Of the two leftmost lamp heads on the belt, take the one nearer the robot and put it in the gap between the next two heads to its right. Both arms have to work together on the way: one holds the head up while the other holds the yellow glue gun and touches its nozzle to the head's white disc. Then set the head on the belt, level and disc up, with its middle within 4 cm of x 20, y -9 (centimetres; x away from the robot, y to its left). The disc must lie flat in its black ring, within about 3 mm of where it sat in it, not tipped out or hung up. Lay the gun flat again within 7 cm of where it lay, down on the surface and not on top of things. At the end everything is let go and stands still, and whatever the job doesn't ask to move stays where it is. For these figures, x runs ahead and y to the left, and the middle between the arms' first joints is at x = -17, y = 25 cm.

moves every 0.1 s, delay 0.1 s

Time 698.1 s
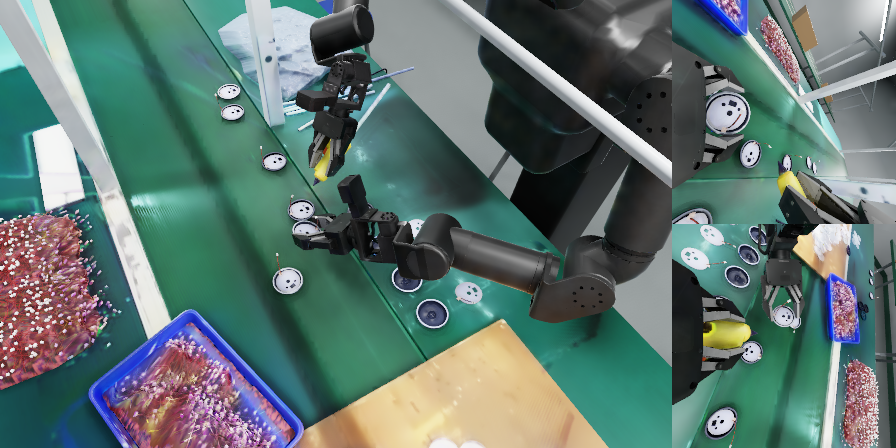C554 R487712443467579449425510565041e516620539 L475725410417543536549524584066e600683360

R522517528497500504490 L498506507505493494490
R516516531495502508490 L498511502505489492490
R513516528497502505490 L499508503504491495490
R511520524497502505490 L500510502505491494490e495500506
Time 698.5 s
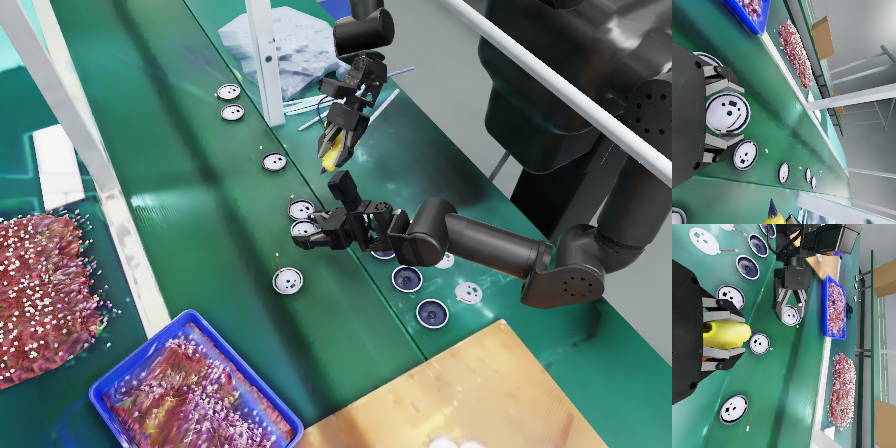C554 R493717454459573445424506565041e515613539 L475727413417547529541515590066e598684366

R507523522494503509490 L499513500506488492490e493500506
R509523520496504505490 L498508502503492495490
R506525514496504505490 L499508503504493495490
R502524507494503508490 L500512499505491493490
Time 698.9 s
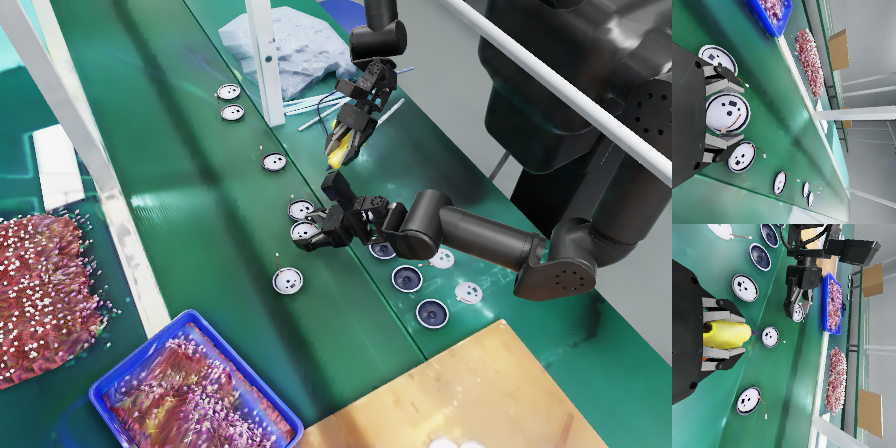C554 R494724460449562441425501566041e524623542 L474731413418553521529506596066e596684369

R504525509495504506490 L501510500504491494490e493499505
R500518504497503503490 L500513500502495496490e492498496
R499514501 L500516500
R499511499 L500515499500499499490
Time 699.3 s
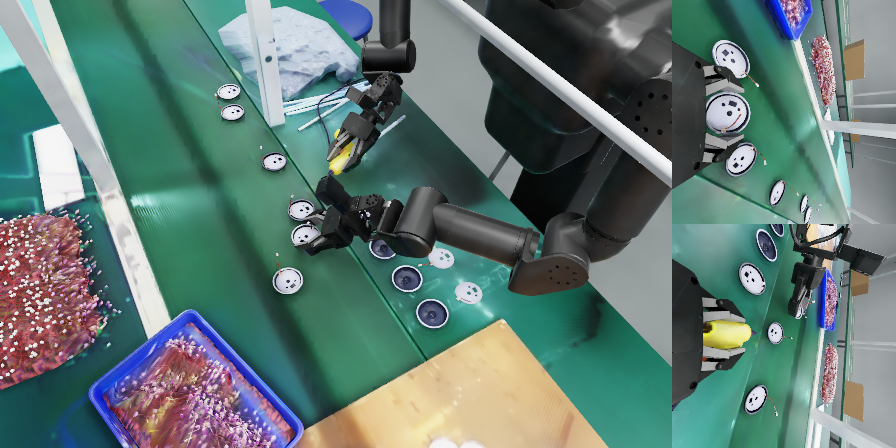C554 R495733463443557440427499569041e534634544 L474736413420557517521500598066e594684371

R500509499 L500512501
R501505498 L500507501e493497491
R501504498 L501507500e493497487
R501505498 L499507498
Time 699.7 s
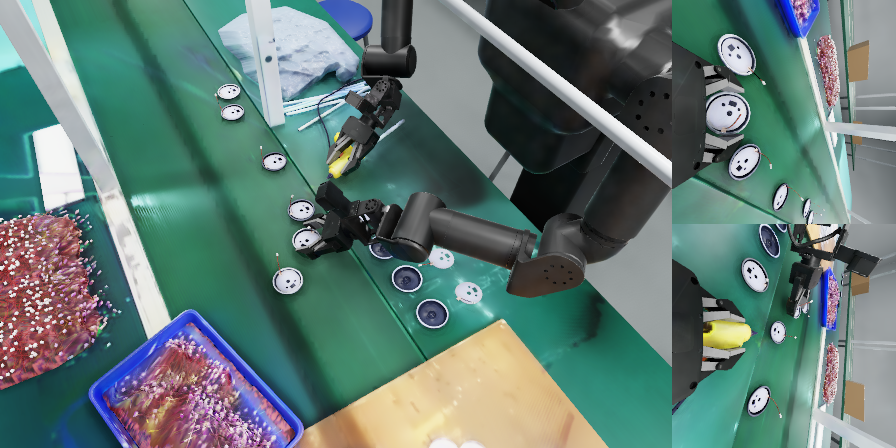C554 R495735463443557441427499569041e536637543 L474739413420557516520500598066e593683370

R501507498 L500508499
R500505498 L501507500
R500504498 L500505501
R500504498 L500505500e493497491
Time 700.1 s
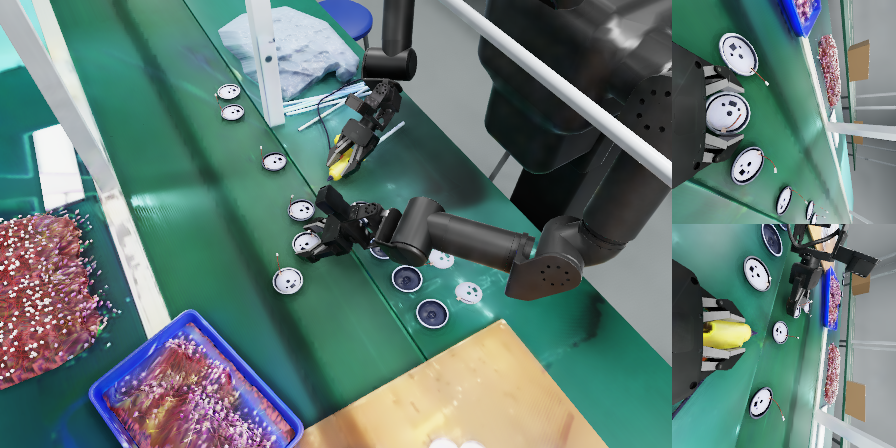C554 R495737463443557441427499569041e537638543 L474742413420557516520500598066e591683369

R501503498 L500504500e493497490
R501502498 L500502498
R501501498
R501500498
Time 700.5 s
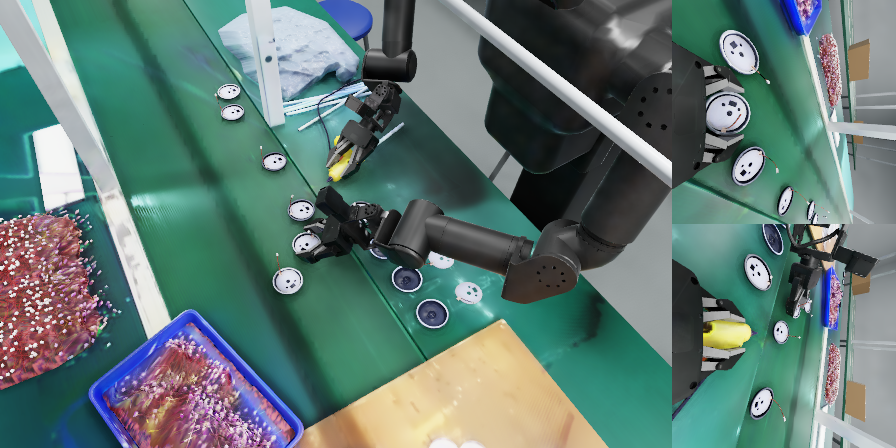C554 R495738463443557441427499569041e538639543 L474743413420557516520500598066e590682367

R501500498
R501500498
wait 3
R500500499500500500519 L500500500500500500516
R500500499500500500519 L500500500500500500516
R500500500500500500515 L500500500500500500513
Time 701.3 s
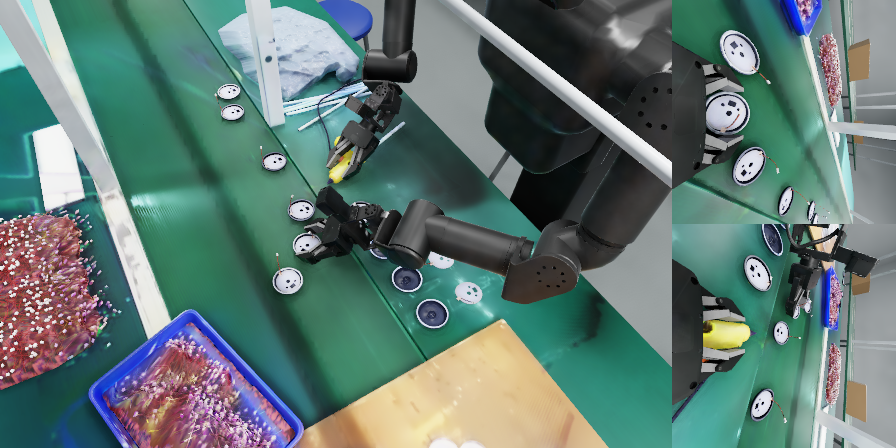C554 R495738462443557440428500569056e538639543 L474743413420558516520500598078e590682367

hold
hold
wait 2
R500491500 L503496499
R500482500 L505491499
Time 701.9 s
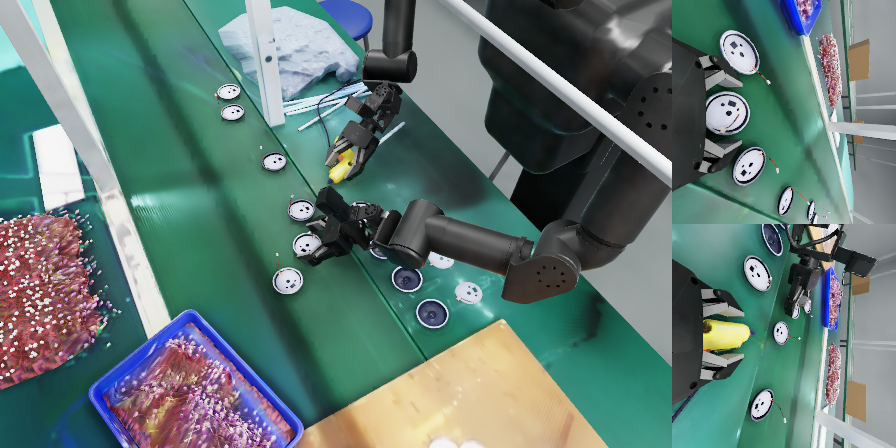C554 R495737462443557441428500569059e535636543 L474742413420558516520500598081e591682366

R498468495502499498500 L512481496
R498458489504499497500 L517474494
R494465477504498497505 L517475489e515498476
R494480469504497496505 L517478487e514496475
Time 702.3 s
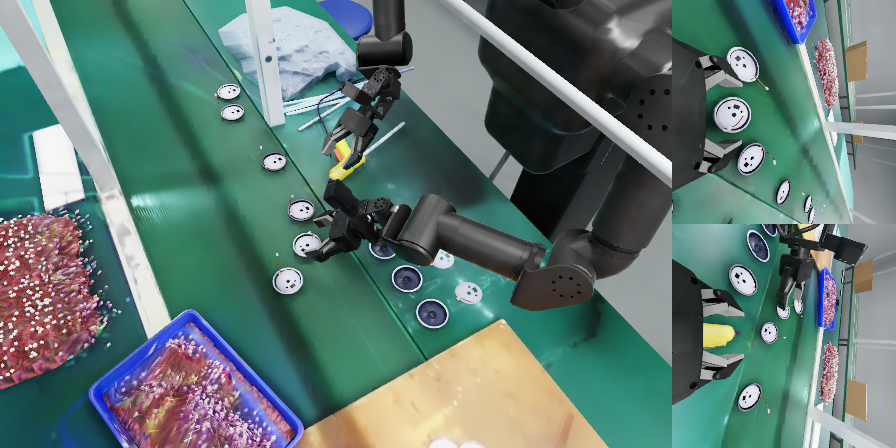C554 R494724458446562444428499569061e527627543 L480733410420558516520499598081e596682360

R490484469503498497500 L515482486
R487488467502499498506 L514483486
R487495465503499497505 L515486482
R486495463502500497500 L515487480
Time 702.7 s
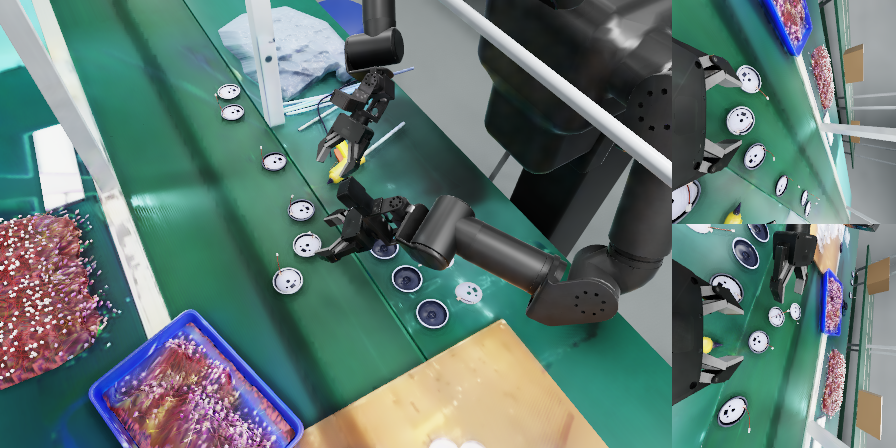C554 R491722446451569447426500567068e524630541 L486727404420558517521500598081e602680352

R484494462502500498506 L515488480
R485496462502500498506 L515489479
R485495463502499498500 L514491478
R485499465503499498506 L515491478
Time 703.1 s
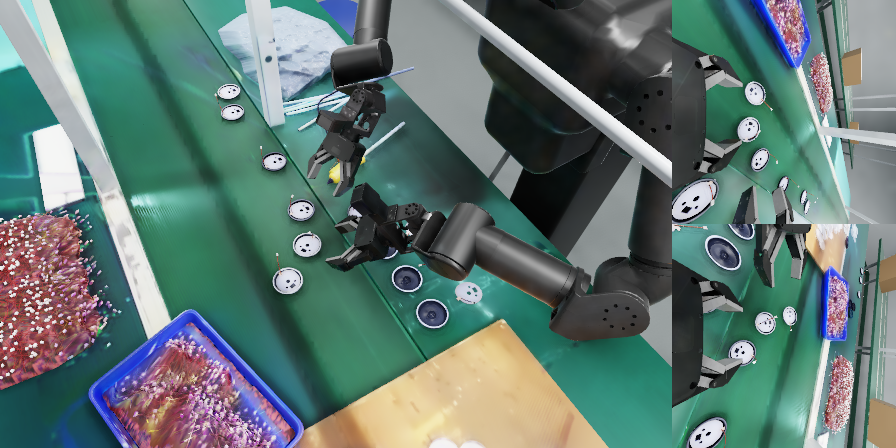C554 R486722432455574450425500566073e526645535 L492722396420558516520500598081e609678344

R484501465503500498505 L515490478
R486501465503500497500 L515490479
R486506471503500497506 L513491481
R486509477502500498505 L511493485
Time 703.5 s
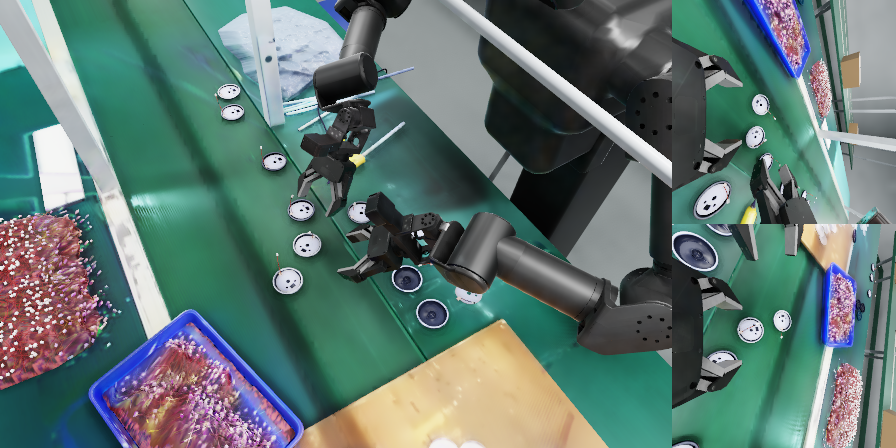C554 R481723419459578453425500566079e523657523 L498718387420558516520500598081e615674338

R489511483502500498500 L508494488
R492509486502500498500e498514480 L506495490
R494508489e499511483 L505496492
R495504493 L503498495
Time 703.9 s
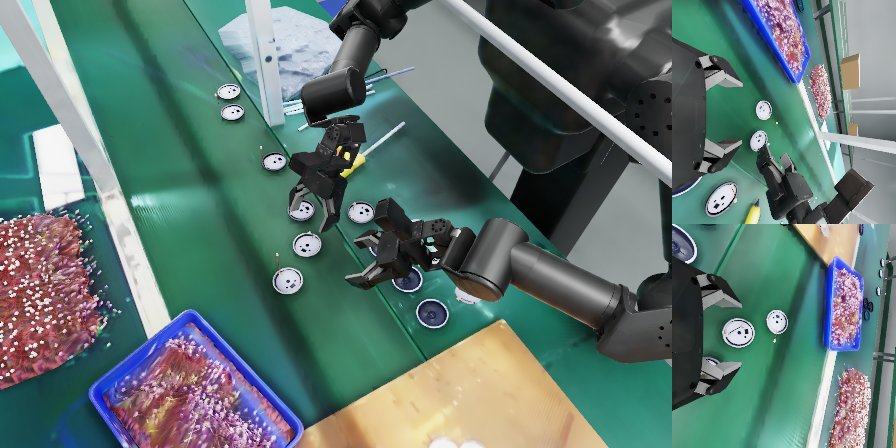C554 R478727413461581455425501566082e521663515 L501716383420558516520500598081e618671334

R496505496501500500500 L503498496
R498507497 L503498496
R497507497 L502498496
R497507497 L502498496
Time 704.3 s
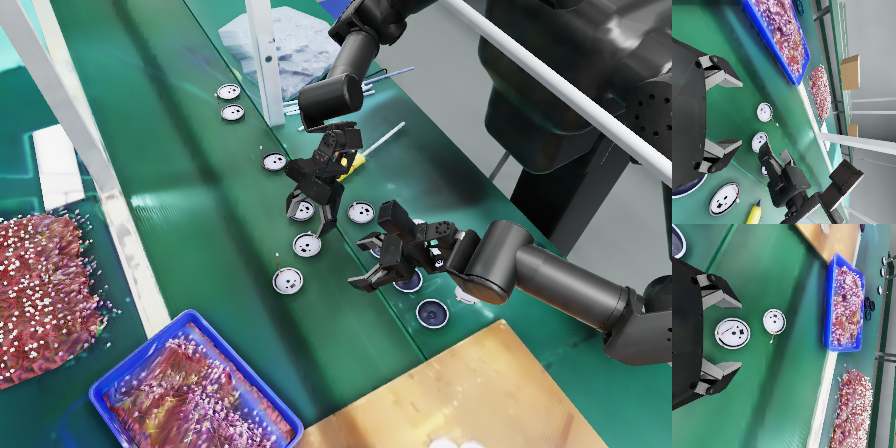C554 R477729412462581456425500566082e521665512 L502716382420558516520500598081e620670333

R497507497501500499500 L502498496
R497506497 L502498497
R498503498 L501499498
hold
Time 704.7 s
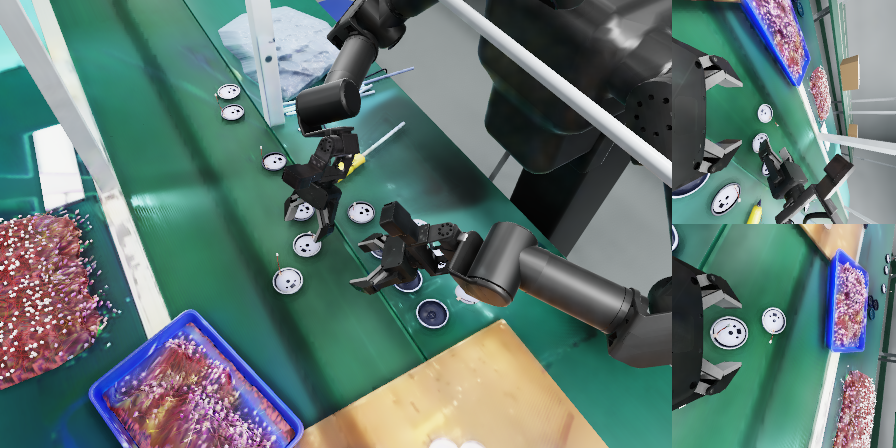C554 R476731410462582456425500566082e520665510 L503715381420558516520500598081e621670332

hold
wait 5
R501509500
R502517498
R504520499
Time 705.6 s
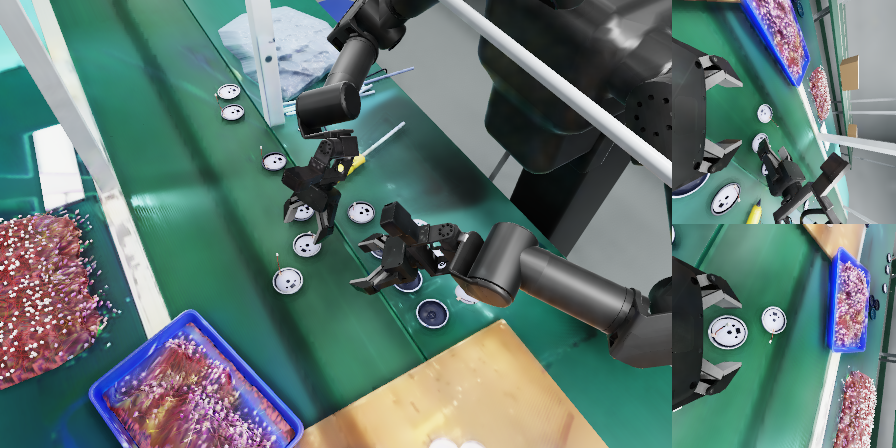C554 R475734410462581456425500566082e520666509 L503715380420557517520500598081e621670332

R504518499
R502516500
R502512500
R502508501
